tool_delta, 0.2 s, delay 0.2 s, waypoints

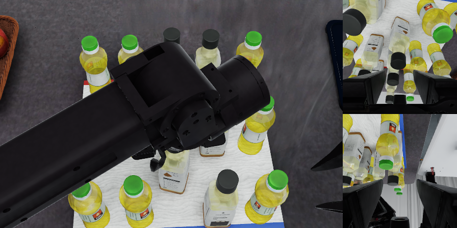R 200 509 189, -67 74 5, -5 2 -100, 50. L 3 524 276, -6 91 42, -98 2 -18, 49. Camera 760, 0 86 51, 100 0 0

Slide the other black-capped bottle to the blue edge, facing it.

R514502492504502508499 L499497506494501493501
